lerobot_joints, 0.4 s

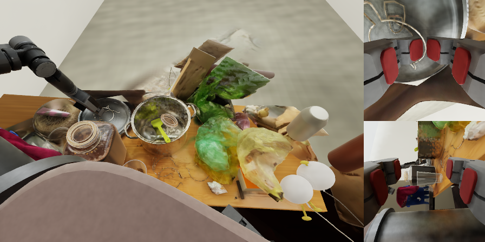R joints -125 52 -147 87 -9 46 -98, 193 -61 150, 32 94 -7, -2 -7 -100, 92. L joints 30 11 -7 -83 111 -55 -13, 336 685 58, 24 23 -94, 1 97 24, 7. Torso joints 320. Base. Head 29 56. Camera 71 39 793, 49 26 -83, 48 -88 1
{"right_j1.pos": -124.8, "right_j2.pos": 52.1, "right_j3.pos": -147.1, "right_j4.pos": 87.0, "right_j5.pos": -8.8, "right_j6.pos": 46.3, "right_j7.pos": -97.9, "right_grip.pos": 87, "left_j1.pos": 30.4, "left_j2.pos": 11.1, "left_j3.pos": -7.1, "left_j4.pos": -83.3, "left_j5.pos": 111.0, "left_j6.pos": -55.0, "left_j7.pos": -13.3, "left_grip.pos": 7, "t1.pos": 320.3, "forward.pos": 0.0, "left.pos": 0.0, "turn_left.pos": 0.0, "pan.pos": 28.6, "tilt.pos": 56.1}

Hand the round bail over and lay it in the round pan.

{"right_j1.pos": -124.8, "right_j2.pos": 52.1, "right_j3.pos": -147.1, "right_j4.pos": 87.0, "right_j5.pos": -8.8, "right_j6.pos": 46.3, "right_j7.pos": -97.9, "right_grip.pos": 90, "left_j1.pos": 30.6, "left_j2.pos": 11.1, "left_j3.pos": -7.1, "left_j4.pos": -83.6, "left_j5.pos": 111.6, "left_j6.pos": -54.7, "left_j7.pos": -14.0, "left_grip.pos": 25, "t1.pos": 320.3, "forward.pos": 0.0, "left.pos": 0.0, "turn_left.pos": 0.0, "pan.pos": 28.7, "tilt.pos": 56.1}
